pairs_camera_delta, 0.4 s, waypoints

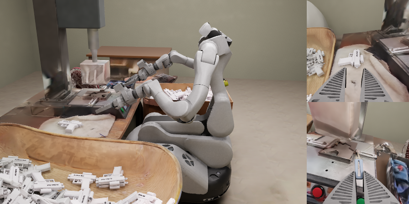R -199 -136 2205, -86 47 18, -10 -50 86, 18. L -315 47 1774, -87 38 31, 24 -23 94, 43. Camera 777, 0 -94 -34

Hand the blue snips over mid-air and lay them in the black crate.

R: position x=+18 y=-34 z=+106 rotation rx=-9.0 ry=+23.3 rz=+5.0 grip=-15 | L: position x=+16 y=+71 z=-93 rotation rx=+5.6 ry=-9.2 rz=-7.5 grip=+22
